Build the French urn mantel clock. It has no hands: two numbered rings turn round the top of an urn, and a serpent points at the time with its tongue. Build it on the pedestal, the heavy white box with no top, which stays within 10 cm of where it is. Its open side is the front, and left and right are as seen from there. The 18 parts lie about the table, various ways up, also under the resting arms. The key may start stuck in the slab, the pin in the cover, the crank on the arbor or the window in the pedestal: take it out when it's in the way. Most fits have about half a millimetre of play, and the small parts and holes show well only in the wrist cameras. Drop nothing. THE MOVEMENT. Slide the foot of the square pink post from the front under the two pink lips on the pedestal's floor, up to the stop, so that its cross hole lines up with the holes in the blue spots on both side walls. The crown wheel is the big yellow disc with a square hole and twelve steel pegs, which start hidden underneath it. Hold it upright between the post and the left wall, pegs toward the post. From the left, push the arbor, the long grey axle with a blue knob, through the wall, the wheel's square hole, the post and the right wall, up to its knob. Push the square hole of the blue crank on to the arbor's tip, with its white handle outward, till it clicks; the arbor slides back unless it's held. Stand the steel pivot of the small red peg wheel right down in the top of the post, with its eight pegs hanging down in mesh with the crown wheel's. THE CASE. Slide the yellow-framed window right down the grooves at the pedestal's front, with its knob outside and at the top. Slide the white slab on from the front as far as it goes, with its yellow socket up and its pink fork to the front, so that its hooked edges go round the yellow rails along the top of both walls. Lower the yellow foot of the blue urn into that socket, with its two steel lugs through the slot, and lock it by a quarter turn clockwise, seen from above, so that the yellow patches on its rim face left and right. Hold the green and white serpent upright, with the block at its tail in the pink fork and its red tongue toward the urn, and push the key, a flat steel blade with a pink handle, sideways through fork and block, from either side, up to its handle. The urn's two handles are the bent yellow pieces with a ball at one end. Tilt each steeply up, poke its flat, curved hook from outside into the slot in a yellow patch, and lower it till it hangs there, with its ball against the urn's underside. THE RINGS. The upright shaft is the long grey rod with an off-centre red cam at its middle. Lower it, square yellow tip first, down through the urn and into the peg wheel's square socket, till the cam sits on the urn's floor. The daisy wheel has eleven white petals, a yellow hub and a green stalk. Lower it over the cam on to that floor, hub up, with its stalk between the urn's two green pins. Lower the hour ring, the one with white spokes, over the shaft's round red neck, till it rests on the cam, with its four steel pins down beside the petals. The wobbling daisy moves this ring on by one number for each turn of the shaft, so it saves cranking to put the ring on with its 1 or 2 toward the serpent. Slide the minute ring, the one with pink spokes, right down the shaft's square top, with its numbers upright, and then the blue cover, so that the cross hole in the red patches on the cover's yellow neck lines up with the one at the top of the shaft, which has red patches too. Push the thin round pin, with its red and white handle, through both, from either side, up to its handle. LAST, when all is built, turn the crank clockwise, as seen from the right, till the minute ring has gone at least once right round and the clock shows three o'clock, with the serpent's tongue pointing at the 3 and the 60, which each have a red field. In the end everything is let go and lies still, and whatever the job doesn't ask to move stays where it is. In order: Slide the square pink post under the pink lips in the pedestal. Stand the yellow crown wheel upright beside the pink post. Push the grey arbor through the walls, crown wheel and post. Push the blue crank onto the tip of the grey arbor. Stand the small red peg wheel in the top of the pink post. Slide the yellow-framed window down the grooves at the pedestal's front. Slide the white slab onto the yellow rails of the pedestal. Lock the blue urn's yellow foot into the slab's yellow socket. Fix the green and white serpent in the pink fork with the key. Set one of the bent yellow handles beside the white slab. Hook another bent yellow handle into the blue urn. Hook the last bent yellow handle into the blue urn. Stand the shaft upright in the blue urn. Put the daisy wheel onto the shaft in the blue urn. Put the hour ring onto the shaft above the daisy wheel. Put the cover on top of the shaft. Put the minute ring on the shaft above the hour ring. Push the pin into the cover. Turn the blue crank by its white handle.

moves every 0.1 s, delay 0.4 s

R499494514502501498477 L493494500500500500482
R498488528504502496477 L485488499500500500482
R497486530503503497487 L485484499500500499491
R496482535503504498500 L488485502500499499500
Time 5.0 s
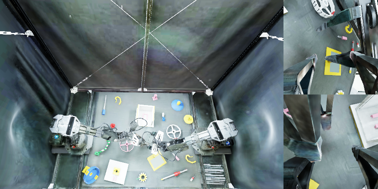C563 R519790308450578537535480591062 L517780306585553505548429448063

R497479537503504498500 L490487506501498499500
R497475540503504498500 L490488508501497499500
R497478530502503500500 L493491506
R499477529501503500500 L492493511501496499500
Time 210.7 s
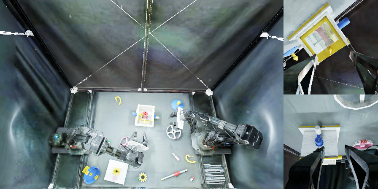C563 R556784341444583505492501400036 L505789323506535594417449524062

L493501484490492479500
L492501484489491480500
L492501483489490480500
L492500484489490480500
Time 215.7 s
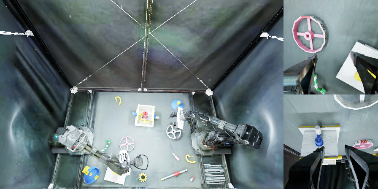C563 R556784341444583505492501400036 L484795279507593537523534409062

L492499483491481495500
L493499483491481496500
L493499483491481497500
L493499483491481498500
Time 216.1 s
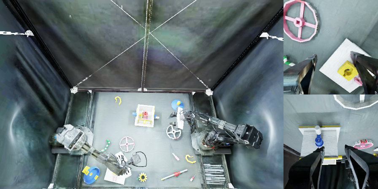C563 R556784341444583505492501400036 L481794274507596527547521415062

L493498483491481498500
L493498484491481498500
L493499484491481499500
L492499484491480499500
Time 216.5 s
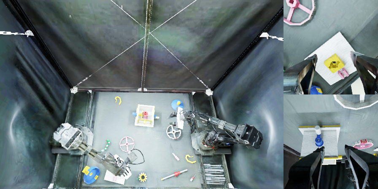C563 R556784341444583505492501400036 L479792268507598518569508428062

L492499484491480500500
L490501485492480501500
L490503486492480502500
L490508492496486503500
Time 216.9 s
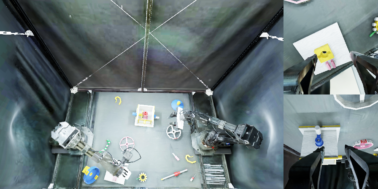C563 R556784341444583505492501400036 L476790262507599509585498447062

L490511497499492504500
L491513500501496505500
L492513501501498505500
L493513501501498504500
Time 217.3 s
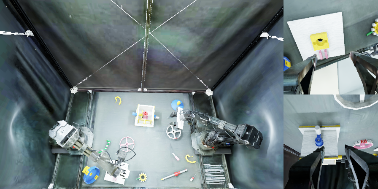C563 R556784341444583505492501400036 L473789258507600501595494469062

L493515502501498504500
L493515502501497504500
L493515502502497505500
L495512500502499504500
